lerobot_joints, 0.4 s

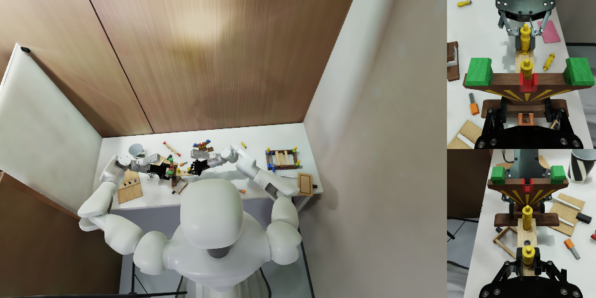R joints 59 19 -66 -77 36 28 47, 454 140 137, 1 86 -51, 100 -1 -1, 15. L joints -91 56 121 -64 -72 -20 -74, 456 243 123, -1 -85 -52, -100 1 1, 48. Camera -136 -29 1298, 52 -2 -85, -7 -100 -3
{"right_j1.pos": 58.6, "right_j2.pos": 19.4, "right_j3.pos": -65.8, "right_j4.pos": -76.5, "right_j5.pos": 36.1, "right_j6.pos": 27.5, "right_j7.pos": 46.7, "right_grip.pos": 21, "left_j1.pos": -91.0, "left_j2.pos": 56.4, "left_j3.pos": 121.1, "left_j4.pos": -64.1, "left_j5.pos": -72.2, "left_j6.pos": -20.2, "left_j7.pos": -74.4, "left_grip.pos": 68}

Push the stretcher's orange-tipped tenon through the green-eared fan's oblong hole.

{"right_j1.pos": 58.3, "right_j2.pos": 19.3, "right_j3.pos": -65.6, "right_j4.pos": -76.3, "right_j5.pos": 36.5, "right_j6.pos": 27.3, "right_j7.pos": 46.7, "right_grip.pos": 43, "left_j1.pos": -91.0, "left_j2.pos": 56.4, "left_j3.pos": 121.1, "left_j4.pos": -64.3, "left_j5.pos": -72.5, "left_j6.pos": -20.2, "left_j7.pos": -74.4, "left_grip.pos": 6}
